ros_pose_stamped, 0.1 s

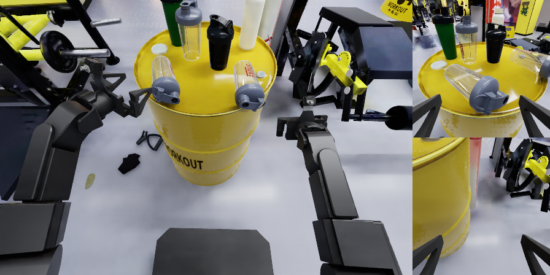R 603 -268 -16, 84 -8 -54, -2 -99 12, 99. L 602 236 140, 83 -53 -18, -54 -84 0, 99. Base. Camera 218 29 501, 51 2 -86, 2 -100 -1
right_pose: {position: {x: 0.6026, y: -0.2682, z: -0.0161}, orientation: {x: 0.877, y: 0.021, z: 0.477, w: 0.059}}
right_gripper: {position: 0.0989}
left_pose: {position: {x: 0.6017, y: 0.2364, z: 0.1402}, orientation: {x: 0.737, y: -0.218, z: 0.614, w: 0.179}}
left_gripper: {position: 0.0991}
base: {forward: 0.0000, left: 0.0000, turn_left: 0.000}

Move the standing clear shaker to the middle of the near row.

left_pose: {position: {x: 0.6017, y: 0.2366, z: 0.1403}, orientation: {x: 0.737, y: -0.217, z: 0.615, w: 0.179}}
left_gripper: {position: 0.0989}
base: {forward: 0.0087, left: 0.0042, turn_left: -0.010}
